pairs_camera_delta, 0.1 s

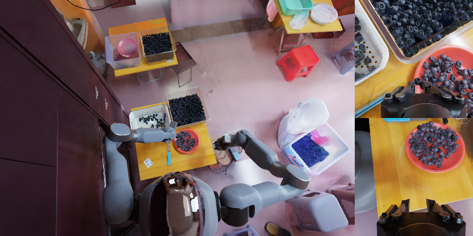R 273 212 1361, -42 31 85, 0 -94 34, 33. L -10 138 1448, 17 13 98, 94 28 -20, 18. Camera 1459, -1 -35 -94

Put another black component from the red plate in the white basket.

R: position x=+0 y=+0 z=+0 rotation rx=+0.0 ry=+0.0 rz=+0.0 grip=+1 | L: position x=+1 y=-1 z=-6 rotation rx=+0.0 ry=+0.3 rz=+0.0 grip=-18
